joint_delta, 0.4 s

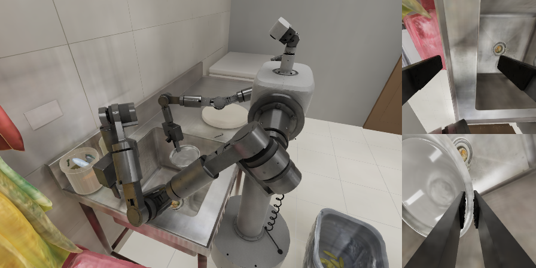R joints 161 -114 -68 -20 -19 104 -41, 502 -34 274, -27 10 -96, 81 -51 -28, 9. L joints -133 -77 114 -113 -45 140 -47, 482 417 442, 2 -3 -100, -1 -100 3, 94. Camera 9 804 1052, 31 -76 -56, -93 -38 0

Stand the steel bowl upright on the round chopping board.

R520499445319587691427491
